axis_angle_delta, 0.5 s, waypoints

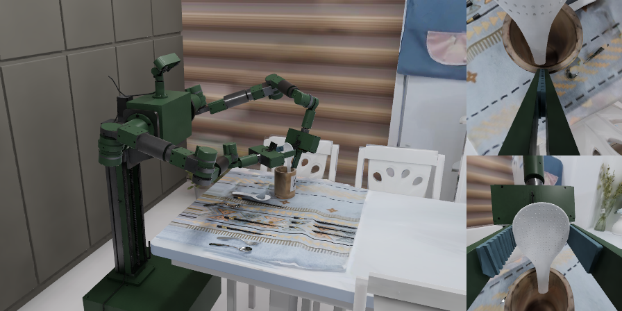R 538 117 208, 60 80 2, 80 -60 0, 62. L 561 161 129, -18 -30 -94, -85 53 -1, 0. Camera 951 -1674 851, -33 88 -34, 94 35 0

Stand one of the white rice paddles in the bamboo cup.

right position: -0.8 0.4 -4.6; rotation: -0.49 0.62 0.61 0.9; gripper: 5.0
left position: 0.0 0.0 0.0
